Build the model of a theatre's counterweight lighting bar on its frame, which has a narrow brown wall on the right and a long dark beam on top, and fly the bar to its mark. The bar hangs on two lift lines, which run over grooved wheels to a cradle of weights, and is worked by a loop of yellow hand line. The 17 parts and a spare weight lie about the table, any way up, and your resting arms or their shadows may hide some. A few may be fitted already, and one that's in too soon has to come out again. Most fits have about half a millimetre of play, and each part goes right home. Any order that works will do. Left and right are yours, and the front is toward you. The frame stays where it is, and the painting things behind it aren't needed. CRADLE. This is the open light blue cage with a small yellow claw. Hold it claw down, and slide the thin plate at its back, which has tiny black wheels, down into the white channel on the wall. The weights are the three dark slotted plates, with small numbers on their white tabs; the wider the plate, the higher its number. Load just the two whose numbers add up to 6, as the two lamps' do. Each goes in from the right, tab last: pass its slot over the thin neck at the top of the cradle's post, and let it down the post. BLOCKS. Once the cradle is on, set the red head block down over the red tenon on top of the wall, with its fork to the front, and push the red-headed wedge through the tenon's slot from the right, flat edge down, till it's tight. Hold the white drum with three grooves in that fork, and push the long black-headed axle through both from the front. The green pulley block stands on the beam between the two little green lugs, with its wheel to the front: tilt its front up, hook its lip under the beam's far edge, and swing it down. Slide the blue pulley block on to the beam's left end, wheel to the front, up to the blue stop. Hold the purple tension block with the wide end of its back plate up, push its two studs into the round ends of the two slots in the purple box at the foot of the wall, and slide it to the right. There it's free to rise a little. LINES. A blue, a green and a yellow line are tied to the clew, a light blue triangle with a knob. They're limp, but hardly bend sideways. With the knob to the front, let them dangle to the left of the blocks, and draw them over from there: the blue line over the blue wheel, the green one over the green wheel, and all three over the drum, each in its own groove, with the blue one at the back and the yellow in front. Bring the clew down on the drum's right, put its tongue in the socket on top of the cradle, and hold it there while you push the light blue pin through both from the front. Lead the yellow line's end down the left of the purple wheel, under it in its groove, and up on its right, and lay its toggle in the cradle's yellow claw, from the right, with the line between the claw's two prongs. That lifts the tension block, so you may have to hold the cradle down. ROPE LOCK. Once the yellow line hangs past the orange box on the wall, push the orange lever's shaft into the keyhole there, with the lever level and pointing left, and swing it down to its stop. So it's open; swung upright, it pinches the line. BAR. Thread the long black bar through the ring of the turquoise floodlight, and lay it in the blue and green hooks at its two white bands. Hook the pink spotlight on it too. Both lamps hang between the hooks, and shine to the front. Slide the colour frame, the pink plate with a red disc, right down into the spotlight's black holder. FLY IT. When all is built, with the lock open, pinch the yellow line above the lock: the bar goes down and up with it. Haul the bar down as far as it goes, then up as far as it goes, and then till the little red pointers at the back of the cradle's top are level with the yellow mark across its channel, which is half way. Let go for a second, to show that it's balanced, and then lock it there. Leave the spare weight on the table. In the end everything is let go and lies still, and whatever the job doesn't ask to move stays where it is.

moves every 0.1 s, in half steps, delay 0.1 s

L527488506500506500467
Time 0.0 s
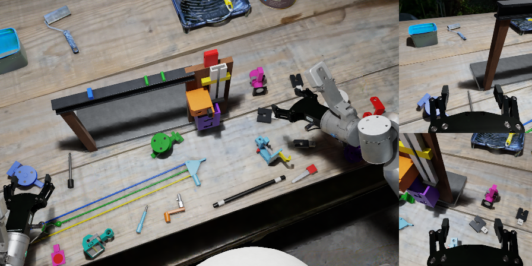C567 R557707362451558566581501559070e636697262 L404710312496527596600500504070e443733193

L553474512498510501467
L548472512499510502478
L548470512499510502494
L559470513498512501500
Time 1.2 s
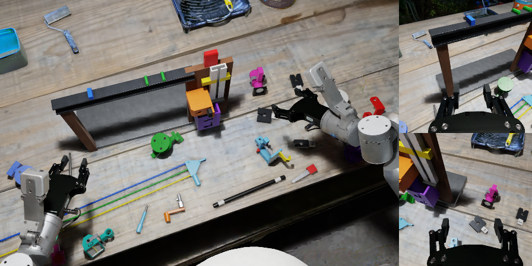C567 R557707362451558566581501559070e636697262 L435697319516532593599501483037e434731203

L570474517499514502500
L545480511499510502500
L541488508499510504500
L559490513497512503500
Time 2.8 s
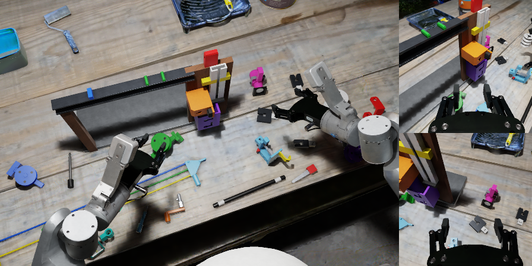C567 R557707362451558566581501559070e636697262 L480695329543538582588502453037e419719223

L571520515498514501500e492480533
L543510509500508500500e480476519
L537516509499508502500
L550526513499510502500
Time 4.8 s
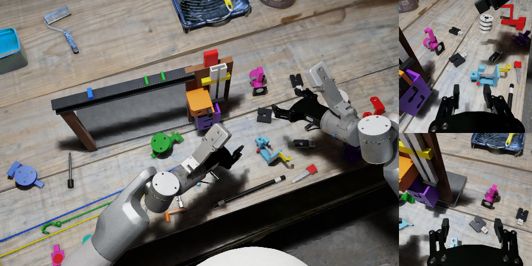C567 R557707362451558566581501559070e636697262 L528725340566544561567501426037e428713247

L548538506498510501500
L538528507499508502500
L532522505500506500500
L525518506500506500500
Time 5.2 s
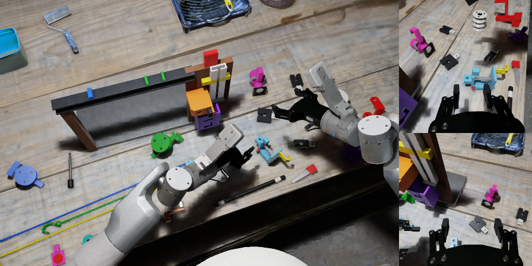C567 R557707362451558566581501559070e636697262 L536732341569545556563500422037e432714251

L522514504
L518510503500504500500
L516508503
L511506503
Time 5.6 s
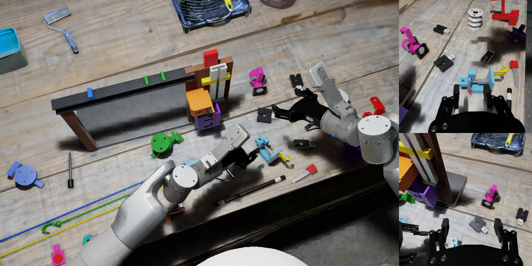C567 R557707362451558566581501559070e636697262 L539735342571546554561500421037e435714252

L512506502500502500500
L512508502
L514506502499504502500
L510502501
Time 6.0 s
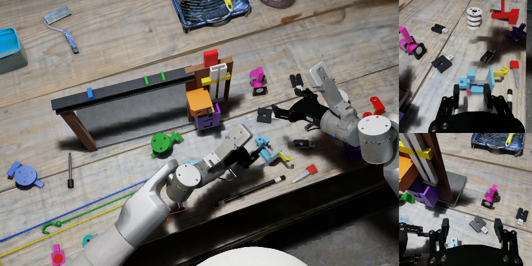C567 R557707362451558566581501559070e636697262 L541737342571546553560499420037e436714253

L504498501e507506498
Le506508495
hold
hold
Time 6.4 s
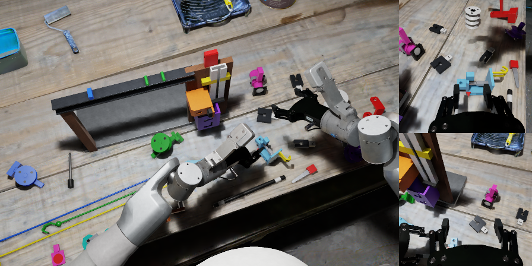C567 R557707362451558566581501559070e636697262 L541736342571547553560500420037e437715253

hold
L512518508507500490500
L523536515515502479500
L513540504506502487500
L513532504505500491500
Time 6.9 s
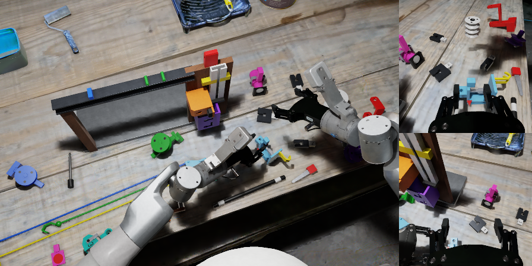C567 R557707362451558566581501559070e636697262 L544741344575537555559500419037e439717251

L520524510510500486500
L519534506508502488500
L511524503504502493500
L511514505
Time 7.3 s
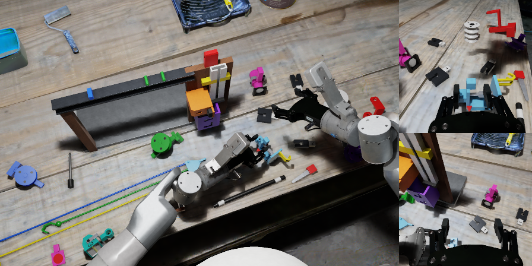C567 R557707362451558566581501559070e636697262 L547745346578527556558500419037e443719250

L515508507
L515506507
L512504508
L508502507
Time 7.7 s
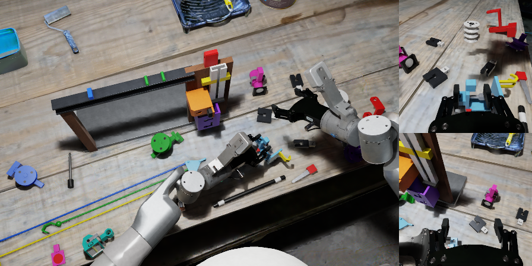C567 R557707362451558566581501559070e636697262 L549747348578527556559499419037e445720251

L509500505
L510500507
L510500507
L507500504500500500463
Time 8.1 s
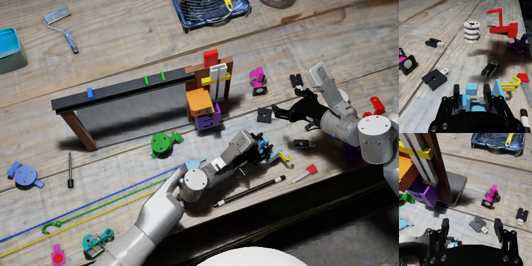C567 R557707362451558566581501559070e636697262 L551747349578527556559499419037e447720252

L504500501500500500463
L500500500499500502476
L500500500499500502485
L499500502500500500485
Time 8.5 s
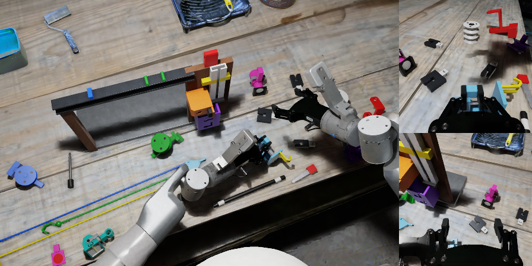C567 R557707362451558566581501559070e636697262 L552747349578527556558499419016e448719253

L499500502502500501485
hold
hold
hold
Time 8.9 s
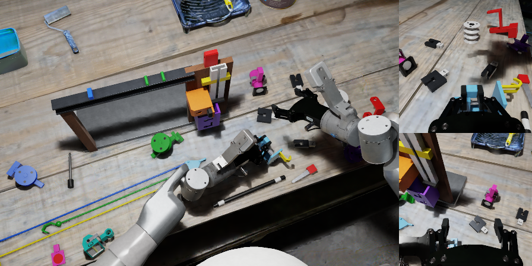C567 R557707362451558566581501559070e637695263 L552747349578527556558500419016e447719253

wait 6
R499522518499486498460 L497474497
R499544537496472493460 L493446494
R514562538495470488470e527400535 L486446492514504502490
R519564533497470489488e512424535 L481466488527508506490
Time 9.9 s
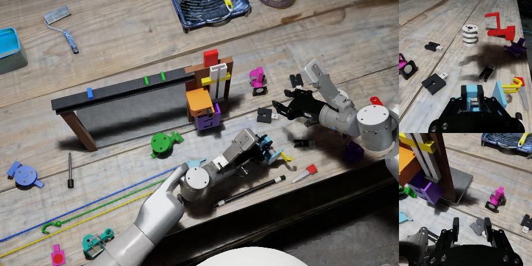C567 R555714367442560556570500572031e639687266 L551739348579525556557504418016e445718252

R517548520496480493500 L484490489519506506490
R517542520497482495500 L485490487519506506490
R515552519498474493500 L482484482527510508490
R514544517497480495500 L483490487521508506490
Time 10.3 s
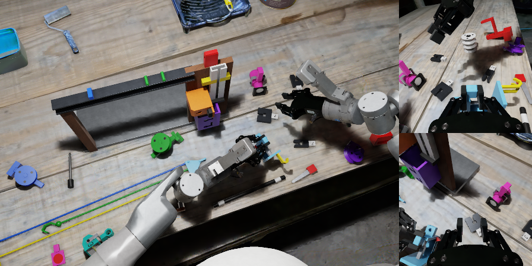C567 R559727370438565543555498584027e638682272 L548737345581520556552522417016e439717251

R512538516499480498500 L483492487521508506490
R519554514497474495500 L482488482527510508490
R517548513497480497500 L481492486519506506490
R519544514497482497500 L482490484519506506490
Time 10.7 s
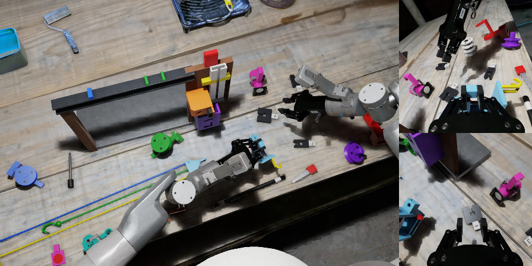C567 R563737372434568531541498591027e634687278 L545735342583515554546537419016e434716250

R526554512497476495500 L482486482525508507490
R522548511497480497500 L481490486521506506490
R522546511497480497500 L479490485523508507490
R528554511497474495500 L479486481529510509490
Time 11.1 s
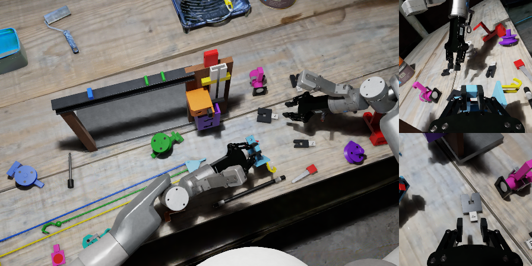C567 R569748373432571518524499597027e628691284 L542733338586510551538553424016e430714248

R520538510497484497500 L483490488521506506490
R503510509 L481490486521506506490e485500487
R499498504e502484507 L477486479531510509490e482498484
Re507480504 L471486477533510508490
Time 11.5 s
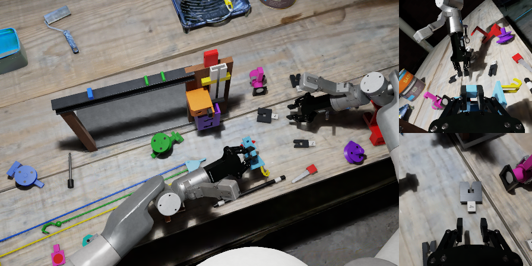C567 R570753374431572512517501598027e624693288 L538731334588506546530569434016e426713246

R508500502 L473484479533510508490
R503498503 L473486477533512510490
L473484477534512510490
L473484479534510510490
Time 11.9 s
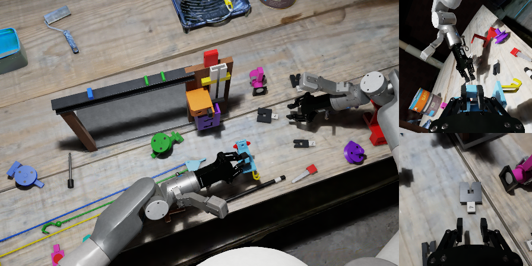C567 R571752374432572512517500598027e624691289 L533728328592501539518587455016e421710243

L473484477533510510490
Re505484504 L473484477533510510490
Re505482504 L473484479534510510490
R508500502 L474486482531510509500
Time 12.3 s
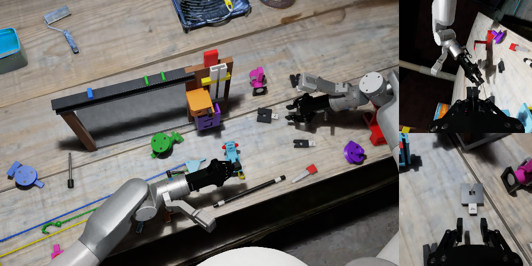C567 R571753374432573512517500599027e625690289 L529725323595500532509596474000e418708242

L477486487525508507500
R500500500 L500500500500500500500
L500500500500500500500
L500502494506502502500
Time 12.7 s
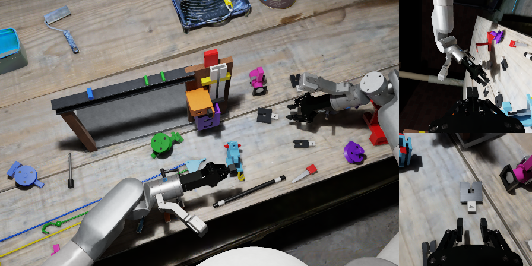C567 R571752374432573512517500599027e625689289 L527724321596500528506598482000e416707241

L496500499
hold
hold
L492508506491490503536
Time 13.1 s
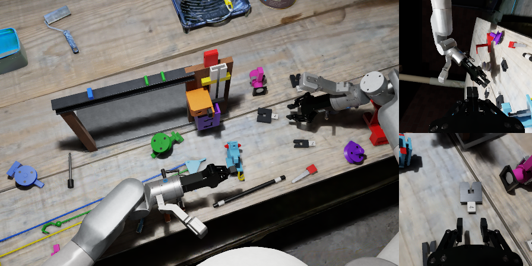C567 R571752374432572512517500598027e625689289 L527724321596500528505599484000e416707240

L489516509483480509536
L488520507482476511528
L491518503483476509510
L489520503481478509500
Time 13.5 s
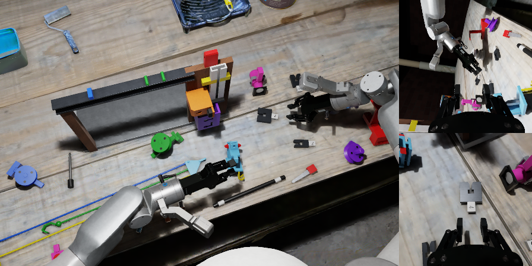C567 R571752374432572512517500598027e625689289 L525728324589511543502596472036e413706237

L489518503481478509500
L488518505481476509500
L491518503481476509500
L496510501488488505500
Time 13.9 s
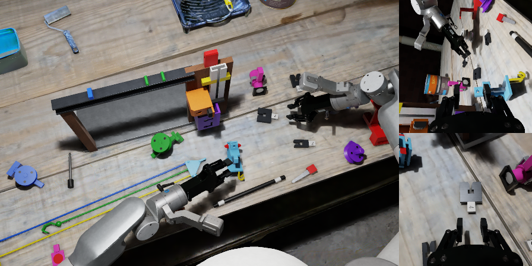C567 R571752374432572512517500598027e625689289 L522733325579524556501591458036e412706234

L498506501491490503500
L492512506488486505500
L496510501488486505500
L498510501488486505500
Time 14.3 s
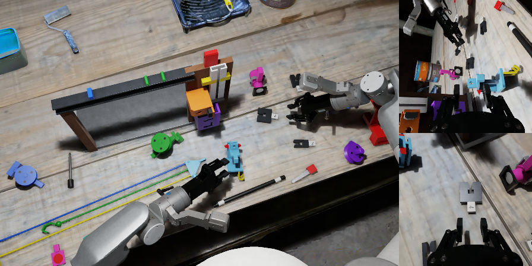C567 R571752374432572512517500598027e625689289 L520735326573532561502588452036e412707234

L499508502488486505500
L499510502488488505500
L500506500493492504500e511512499
Le507512496
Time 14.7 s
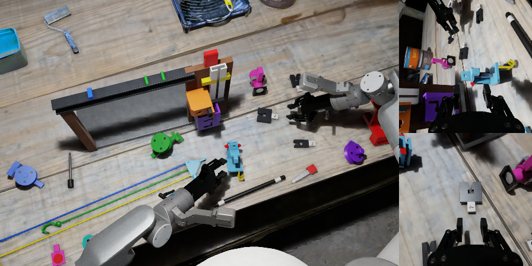C567 R571752374432572512517500598027e625689289 L519737327565539565503584446036e413708234

hold
hold
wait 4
L515516513
L526528525
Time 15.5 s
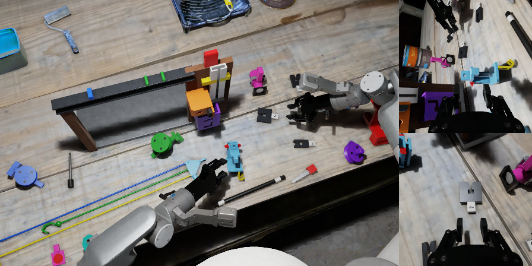C567 R571752374432572512517500598027e625689289 L520738328565539565504584446036e415710235

L529530521
L524522518
L521518515
L519514512
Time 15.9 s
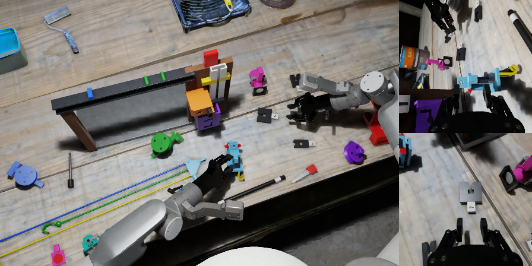C567 R571752374432572512517500598027e625689289 L525743332565539565504584446036e420712239

L516512511
L512510508
L507504504
L507504504
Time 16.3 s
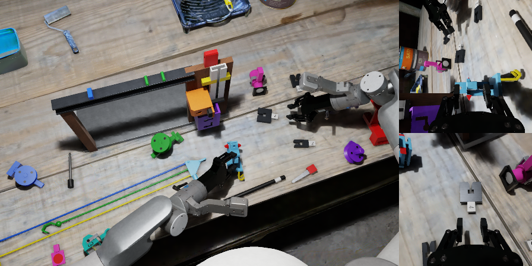C567 R571752374432572512517500598027e625689289 L527744334565539565504584446036e422713241

L508506507
L510506507
L510504507
L507502506501500498464
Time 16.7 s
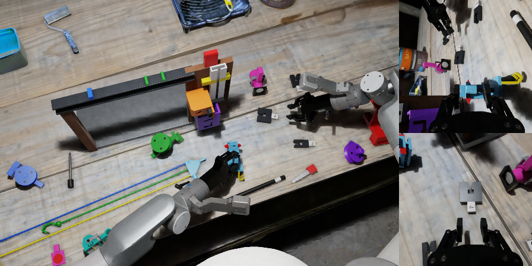C567 R571752374432572512517500598027e625689289 L529746335565540565504584445036e424714242

L503500503501500498464
L500500500500500500477
L501500498500500500485
L501500498500500500485
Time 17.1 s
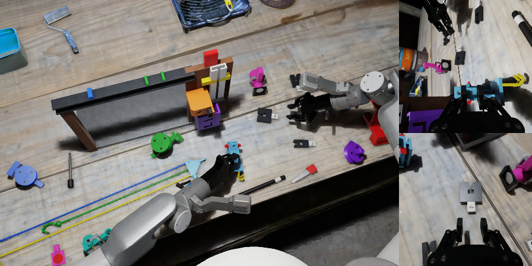C567 R571752374432572512517500598027e625689289 L529745335565539565504584446016e424714242

L500500500500500500485
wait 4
L500484500
L500470500
L499460502
L497458503
L497472503
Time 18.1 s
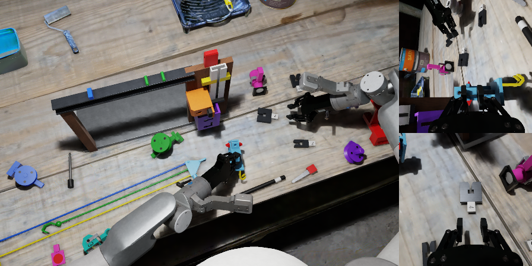C567 R571752374432572512517500598027e625689289 L530739335565539565504583445016e424713243

L497488503
L497498503
L497498503
hold
hold
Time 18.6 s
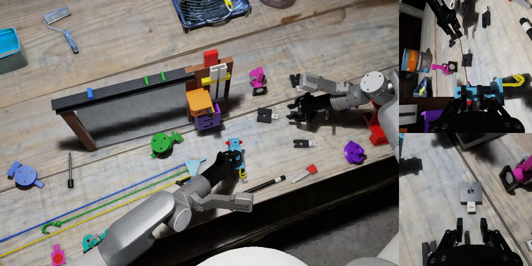C567 R571752374432572512517500598027e624689290 L529738335565539565504584446016e423712243

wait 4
R489520503
R477536506499496502500
R470540503
R474530505
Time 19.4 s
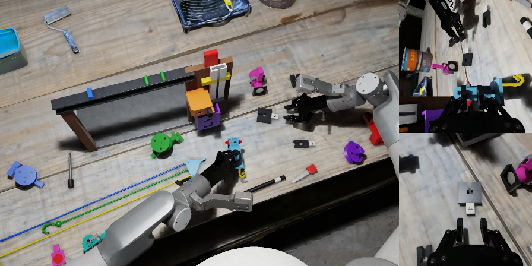C567 R568758375432572511516500599027e622691291 L529738335565539565504584446016e423712243

R478522504
R480518502
R483516501
R487512500e495494509
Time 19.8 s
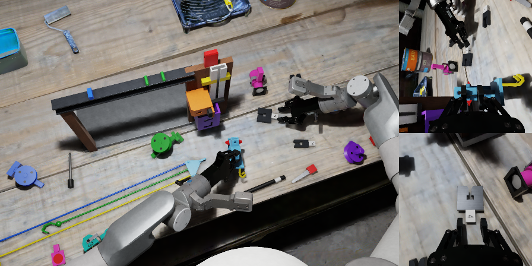C567 R565761376431572511516500599027e619693293 L529738335565539565504584446016e423712243

R487512500e495492509
R493510502
R489510501
R487510500
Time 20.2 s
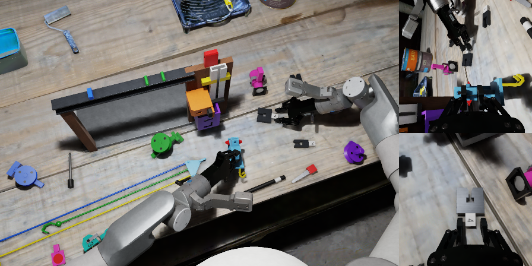C567 R563763377431572511516500599027e618692294 L529738335565539565504584446016e423712243

R492506498500498500473
R496504499500498500473
R496502499500498500485
R496502499500500500485
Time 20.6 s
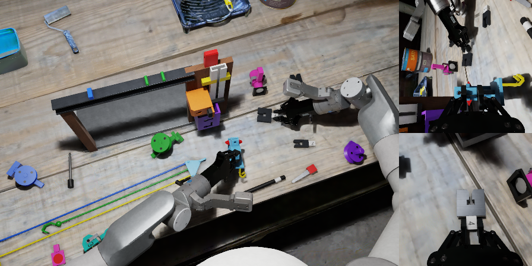C567 R563764377431572511516500599016e617693294 L529738335565539565504584446016e423712243

R497502497500500500485
R497502497
hold
hold
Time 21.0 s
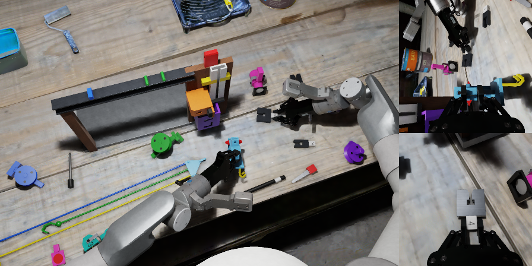C567 R562764377431572511516500599016e619692294 L529738335565539565504584446016e422712242

hold
R498474493 L488486484513502500490
R497446491 L478474470527504500490
R490434476501498502490 L477482464525504501490
R484440457 L485486466520504502490
R484452449502496501490 L488484471520504502490
